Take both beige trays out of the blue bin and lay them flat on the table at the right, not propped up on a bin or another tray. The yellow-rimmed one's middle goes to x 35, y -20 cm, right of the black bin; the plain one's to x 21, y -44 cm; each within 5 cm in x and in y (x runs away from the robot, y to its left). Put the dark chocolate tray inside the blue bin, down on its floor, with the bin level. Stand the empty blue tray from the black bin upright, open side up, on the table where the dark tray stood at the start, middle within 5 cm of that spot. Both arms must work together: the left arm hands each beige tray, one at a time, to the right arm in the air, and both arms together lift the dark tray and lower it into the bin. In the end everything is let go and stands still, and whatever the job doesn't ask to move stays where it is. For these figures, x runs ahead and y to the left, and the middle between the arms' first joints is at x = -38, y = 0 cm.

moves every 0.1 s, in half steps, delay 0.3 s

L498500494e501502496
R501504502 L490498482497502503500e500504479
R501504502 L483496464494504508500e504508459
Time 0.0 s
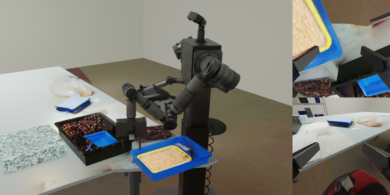C521 R475696799407534490491503600080e626677826 L482698589500600500401500489080e534673619

L478494442493506511500e508512437
L477490425491508513500e512512417
L476486413488510516500e518512400
L476482407486512517500e526508387
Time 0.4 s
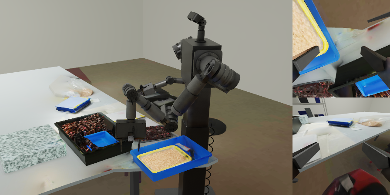C521 R475696799407534490491503600080e626677826 L480698585496600499401496491080e535674614

L480476406486514515500e531500375
L485468404486516515500e538490363
L493464408487518512500e545480359
L501464420488520508500e550466357
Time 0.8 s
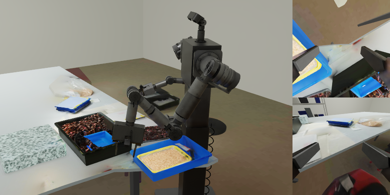C521 R475696799407534490491503600080e626677826 L474695569483598494401483499080e539676593

L511462428487522506500e557454357
L523462439488524502500e562440362
L533466450491524497500e563428370
L543472464493522492500e564416380
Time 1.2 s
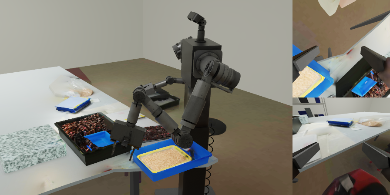C521 R475696799407534490491503600080e626677826 L472688554472596491405474515080e548671565

L556476470495520489500e565408390
L563478479496520487500e562402403
L569482485497516482500e555398418
L573486492499512482500e550398432
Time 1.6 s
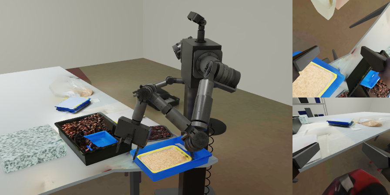C521 R475696799407534490491503600080e626677826 L479682548473596494408476532080e561657540

L574488494500510481500e546404446
L572490495500506481500e539410457
L562490498501504483500e532420467
L552490499500504485500e525434478
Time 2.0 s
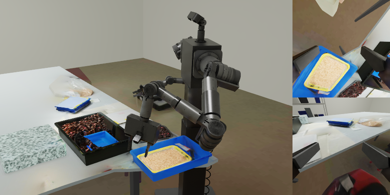C521 R475696799407534490491503600080e626677826 L493679548483599498411486543080e572637524

L539492497499502490500e516450485
L522496495500500494500e510470491
L509500495e503488497
L501500496
